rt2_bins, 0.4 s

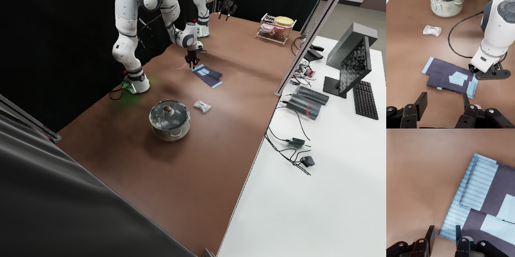R 234 -94 32, 1 1 -100, 100 6 1, 33. L 379 115 376, 1 -64 -77, -100 -2 0, 55. Camera 872 -1143 881, -28 47 -83, 86 52 0

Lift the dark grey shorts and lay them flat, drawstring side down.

0 131 134 131 128 128 88 162 128 128 128 128 128 128 97
